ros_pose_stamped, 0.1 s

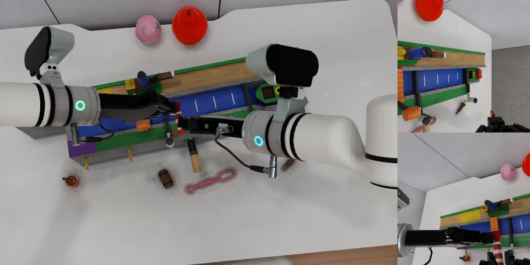R 347 39 297, 35 61 -71, 11 -78 -61, 20. L 380 71 276, 8 -78 -63, 5 -62 78, 5. Camera 165 48 932, 25 -3 -97, -12 -99 0
right_pose: {position: {x: 0.3473, y: 0.0388, z: 0.2969}, orientation: {x: -0.925, y: 0.009, z: -0.188, w: 0.329}}
right_gripper: {position: 0.0195}
left_pose: {position: {x: 0.3799, y: 0.0711, z: 0.2761}, orientation: {x: 0.901, y: 0.040, z: 0.025, w: 0.431}}
left_gripper: {position: 0.0050}

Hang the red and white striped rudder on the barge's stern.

right_pose: {position: {x: 0.3543, y: 0.0307, z: 0.3095}, orientation: {x: -0.924, y: 0.009, z: -0.192, w: 0.329}}
right_gripper: {position: 0.0191}
left_pose: {position: {x: 0.3809, y: 0.0699, z: 0.2794}, orientation: {x: 0.870, y: 0.232, z: -0.070, w: 0.429}}
left_gripper: {position: 0.0000}
